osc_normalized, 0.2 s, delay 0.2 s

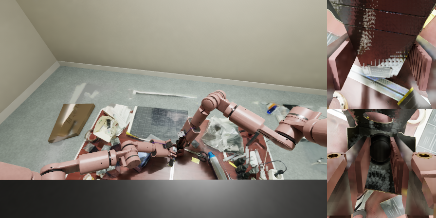R 382 -88 130, -8 25 -96, 96 27 -1, 17. L 376 -77 70, 22 -72 -66, -96 -29 0, 42. Base. Camera 63 0 868, 61 1 -79, 0 -100 -1

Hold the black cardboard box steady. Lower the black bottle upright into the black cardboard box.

[0.001, 0.002, -0.012, 0.000, 0.000, 0.000, 1.00, 0.000, 0.000, 0.000, 0.000, 0.000, 0.000, 0.05, 0.000, 0.000, 0.000]
